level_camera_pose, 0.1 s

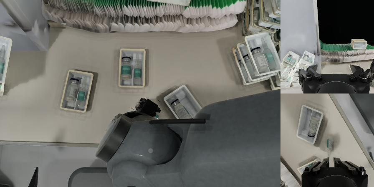R -12 676 125, -4 92 39, -55 31 -77, 14. L -210 492 3, 17 30 94, 98 0 -17, 89. Camera 714, -1 97 23, 100 1 0
R497669281496592539445531423014 L447623251517530594598500483089

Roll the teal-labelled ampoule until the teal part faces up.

R499668283488595528442516420014
